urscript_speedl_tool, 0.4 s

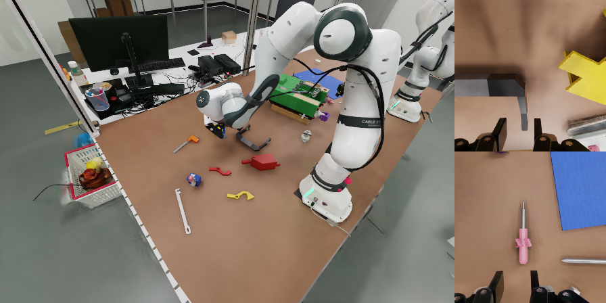R 796 657 1161, -11 97 22, 90 0 44, 32. L 100 678 799, 46 76 46, -71 0 70, 32. Camera 752, 5 74 67, 100 -7 0

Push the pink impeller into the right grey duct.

speedl(in_tool([0.000, 0.000, 0.000, 0.00, 0.00, 0.00]), a=5) # right
rq_move(163) # right
speedl(in_tool([0.001, -0.001, 0.000, 0.00, 0.00, 0.00]), a=5) # left
rq_move(163) # left
